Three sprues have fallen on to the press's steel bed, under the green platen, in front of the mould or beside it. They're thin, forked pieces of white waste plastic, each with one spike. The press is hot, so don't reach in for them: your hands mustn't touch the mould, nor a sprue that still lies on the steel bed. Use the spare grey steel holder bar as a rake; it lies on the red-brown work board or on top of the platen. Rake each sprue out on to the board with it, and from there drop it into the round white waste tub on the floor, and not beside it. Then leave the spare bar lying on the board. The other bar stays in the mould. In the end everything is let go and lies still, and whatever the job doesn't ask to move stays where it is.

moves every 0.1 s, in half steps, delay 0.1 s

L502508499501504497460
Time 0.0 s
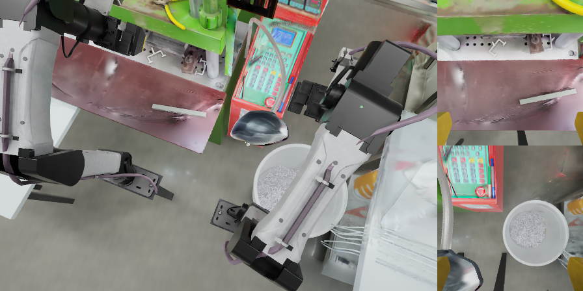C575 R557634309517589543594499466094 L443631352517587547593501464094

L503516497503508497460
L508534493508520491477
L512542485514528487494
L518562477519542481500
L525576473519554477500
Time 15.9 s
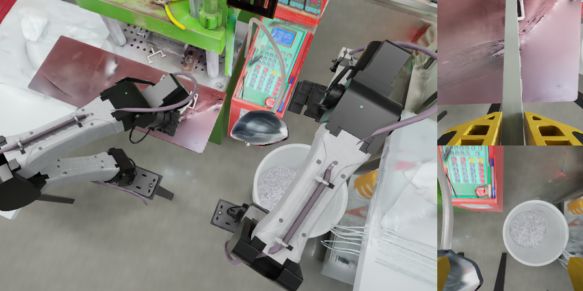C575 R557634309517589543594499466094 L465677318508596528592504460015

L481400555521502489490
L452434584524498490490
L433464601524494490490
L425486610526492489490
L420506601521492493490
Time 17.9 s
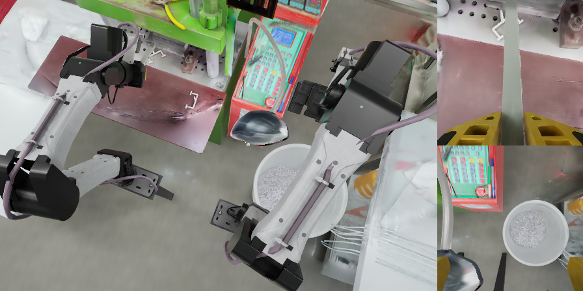C575 R557634309517589543594499466094 L440673353508584553599501484015

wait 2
L499502498498500501490
L498506494
L497514497492500501490
L497520499488498502490
L499524504484500501490
L501526508480500503490
L496520514482498502490
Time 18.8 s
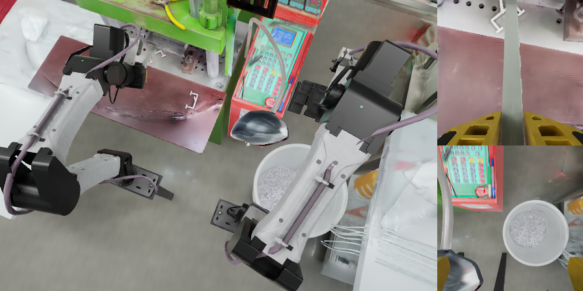C575 R557634309517589543594499466094 L440678352507589545599500485015

L493508523486496503490
L491500529490494501490
L493500528490494501490
L494500521492496503490
L498496520494498502490
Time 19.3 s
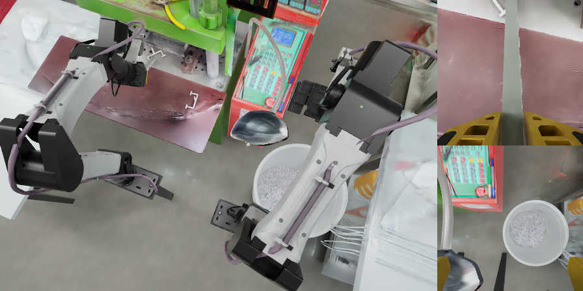C575 R557634309517589543594499466094 L438683355504593536599500487015

L499492515
L499488515
L499488511
L499488511
L499488511
L499488511
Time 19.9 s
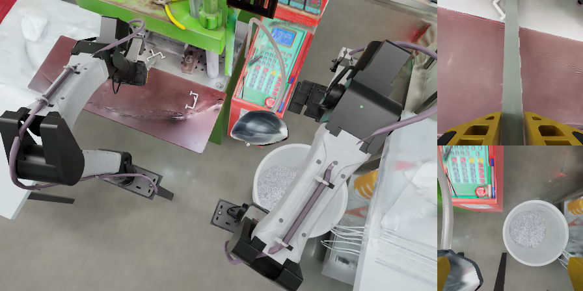C575 R557634309517589543594499466094 L438683355504594534599500487015

L499490511
L498494507
L499498503
hold
hold
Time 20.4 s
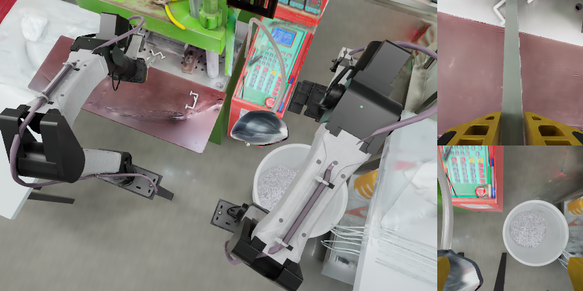C575 R557634309517589543594499466094 L438682357504594535599500487015

L494500483492500501490
L490500465484500503490
L486500454484500503490
L485502448488502502490
L479504439490502501490
L479506433490504501490
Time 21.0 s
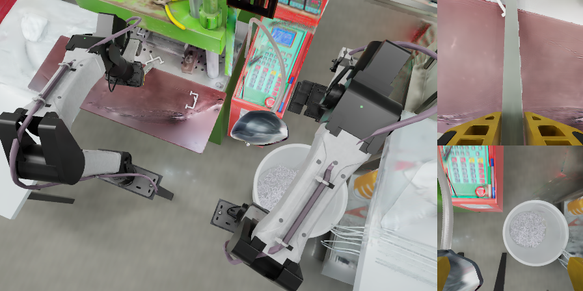C575 R557634309517589543594499466094 L435681349502597526599501489015

L479508427492504501490
L480510422492506501490
L480510422492504501490
L483512424492504501490
L487512443497504499490
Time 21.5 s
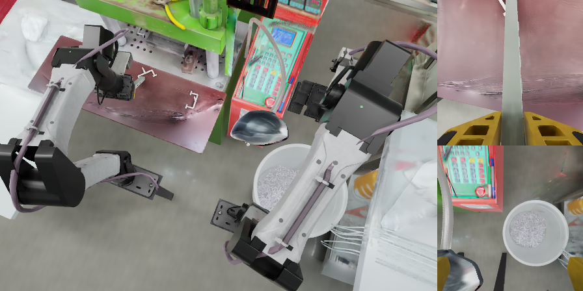C575 R557634309517589543594499466094 L430679337500598522599502489015

L492510463503504497490
L501500483515506493490
L508492493522508490490
L513476487532510489490
L514466474539512489490
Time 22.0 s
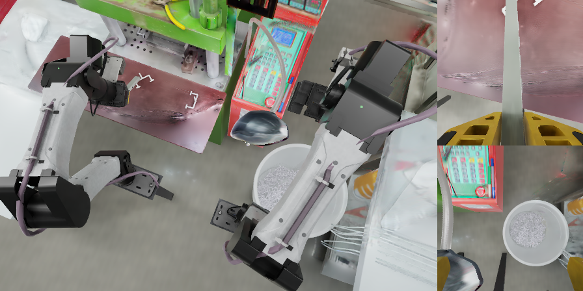C575 R557634309517589543594499466094 L428675335502594535599502489015

L508480504541516490490
L504498543541520490490
L501528584529522492490
L504550598519524494490
L504558606516526492490
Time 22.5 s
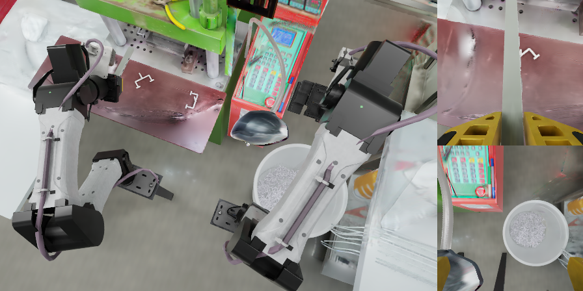C575 R557634309517589543594499466094 L425669349507577563599504484015

L503564602515524493490
L505562595515524493490
L507564590515524493490
L507568578513522494490
L507568571511520494490
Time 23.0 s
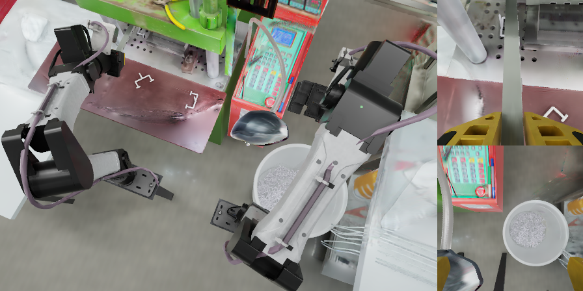C575 R557634309517589543594499466094 L422679375514567573597507475015

L510556547506516494490
L510542528504512494490
L511514513507510496490
L513500506507510496490
L515498499503508497490
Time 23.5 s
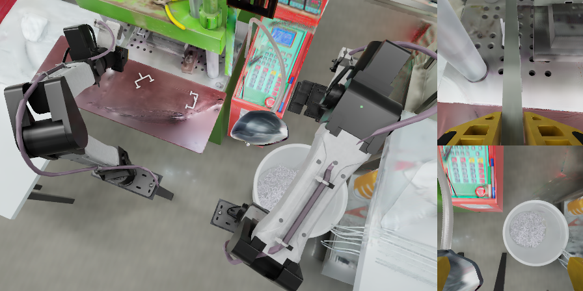C575 R557634309517589543594499466094 L421687382517565574596507472015

L514498497503508497490
L512498498503508497490
L512498498503508497490
L512498498503506497490
L508500497
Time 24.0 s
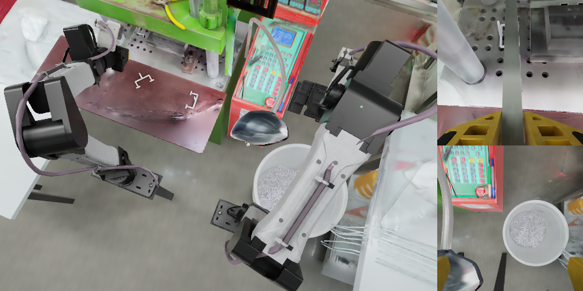C575 R557634309517589543594499466094 L422686383519564574595507470015

L505502496
L504504494
L503506495
L501506496
L501506496
L501504496
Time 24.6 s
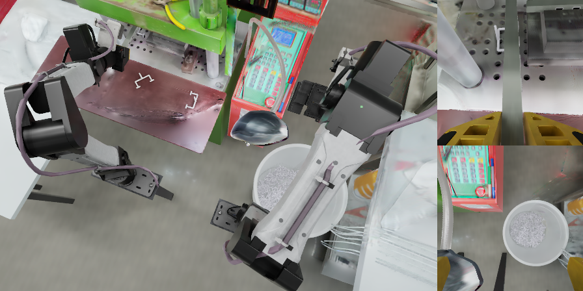C575 R557634309517589543594499466094 L422686383520563575595506469015

L501502497
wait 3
L499508498497500499490
L497516497
L496526499493500498490
L496536499490498497490
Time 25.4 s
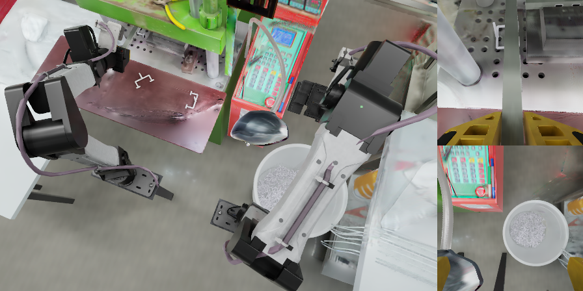C575 R557634309517589543594499466094 L422688382521564574595505469015

L491542503488498496490
L485540505489496498490
L482534510490496497490
L484526514495496497490
L487514517497498499490
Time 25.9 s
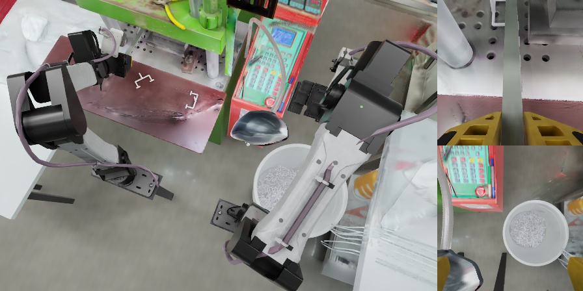C575 R557634309517589543594499466094 L421697381521570568595500470015

L489504518
L491496518
L491494518
L491494516
L491494518
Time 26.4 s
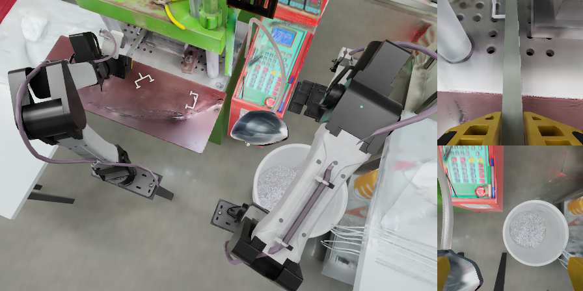C575 R557634309517589543594499466094 L421698381521571568595500470015

L493494517
L492494515
L492494513
L493492511
L496494508
L499496504
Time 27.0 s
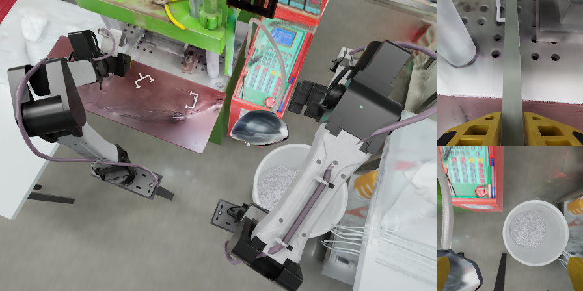C575 R557634309517589543594499466094 L420698383521570568596500471015

hold
hold
L497498491494500500490
L494498483488502502490
L488492472487502504490
L485490463487500506490
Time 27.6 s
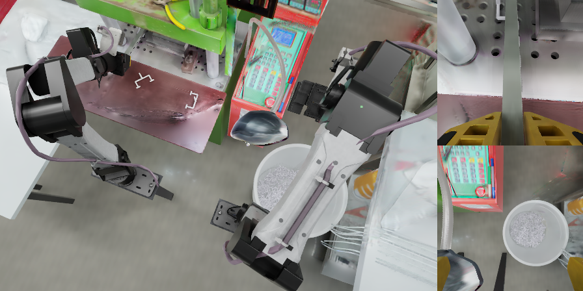C575 R557634309517589543594499466094 L419697382522573565595498470015

L483488449486500509490
L479486444484500510490
L474484437482498510490
L471482434481498513490
L471482432480498515490
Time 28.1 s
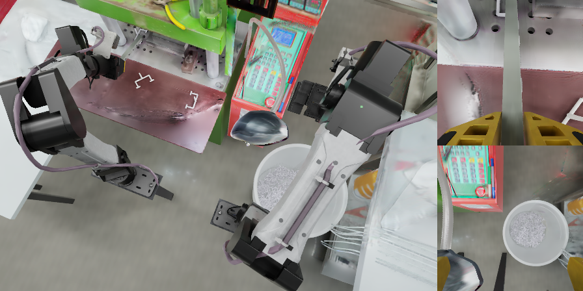C575 R557634309517589543594499466094 L416693372521580556595496469015

L469482432480500515490
L466482431478500516490
L465482429478500516490
L465482429477500518490
L465482427477500518490
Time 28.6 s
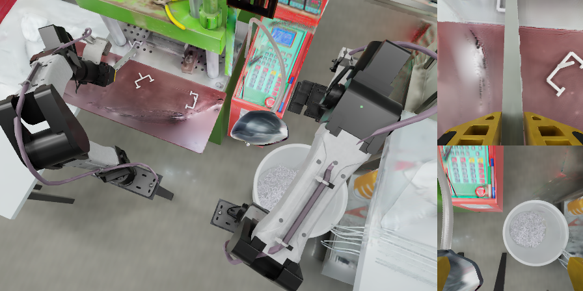C575 R557634309517589543594499466094 L412688359518589543595496470015

L464482426475500519490
L464482426473500520490
L467480427475500519490
L466480425472500518490
L472478442481502513490
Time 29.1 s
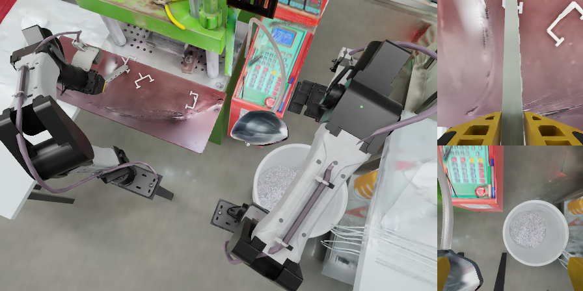C575 R557634309517589543594499466094 L407683346512596527595496470015

L479478463492504509490
L492472488513506502490
L506462506531510492490
L509444497544510487490
L511438482553510482490
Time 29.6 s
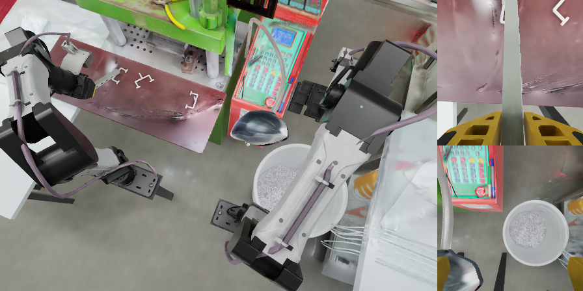C575 R557634309517589543594499466094 L402677343512593534595499469015

L509454470540504487490
L514478468525500487490
L524502477510502486490
L526512483504504486490
L528514488502504489490
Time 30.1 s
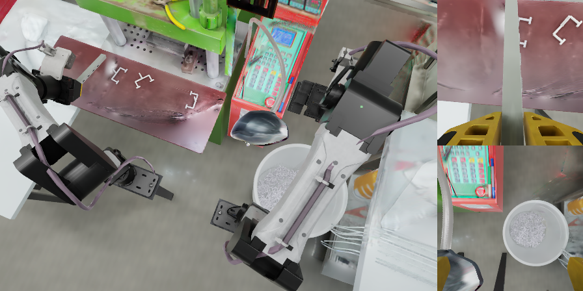C575 R557634309517589543594499466094 L399669340512586550596503472015

L528514488501504489490
L526514489501502489490
L526512489501502489490
L520508491499502492490
L511504496
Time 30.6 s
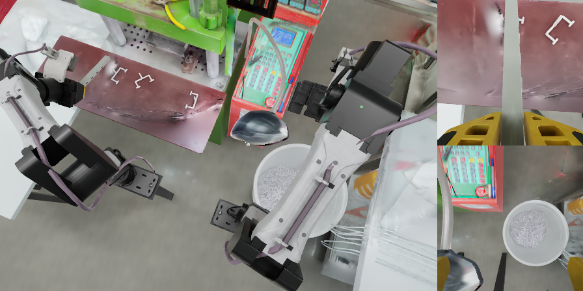C575 R557634309517589543594499466094 L401670338516585550596500470015

L506502498
L504502499
hold
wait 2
L499508503504498499490
L496514506508494499490
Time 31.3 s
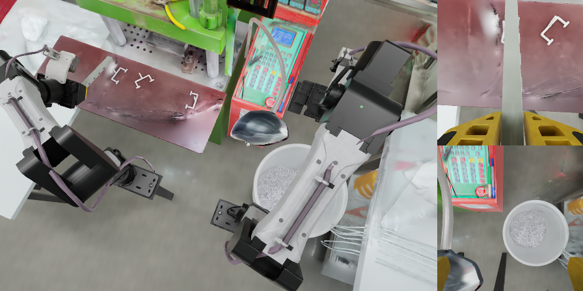C575 R557634309517589543594499466094 L402671338517585550595498470015

L487530513516486499490
L481542519524478496490
L481562523532468489490
L481576525538462483490
L486588522535462480490
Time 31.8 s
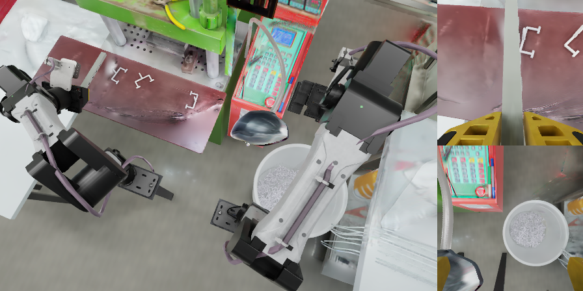C575 R557634309517589543594499466094 L397682343506572569598508483015

L492596515530466475490
L502600506515476476490
L507606496502484474490
L506586494495490480490
L503562495496494487490
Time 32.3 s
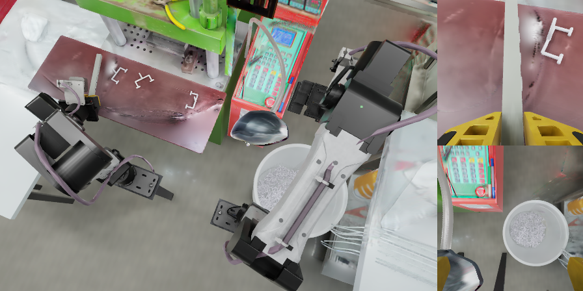C575 R557634309517589543594499466094 L396702345501561579600502497015

L499534498497496492490
L497522499498496494490
L496512499
L494508500
L496508499
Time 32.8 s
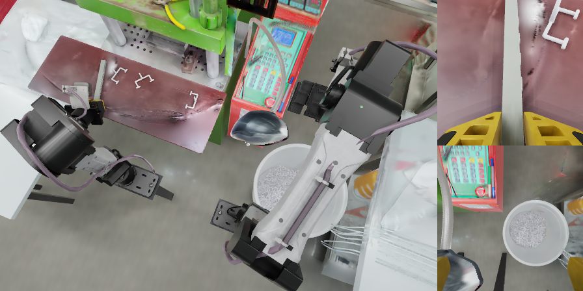C575 R557634309517589543594499466094 L397705345502561579600500497015

L496508499
L496508499
L496508499
L496506499
L495506497
L495506497
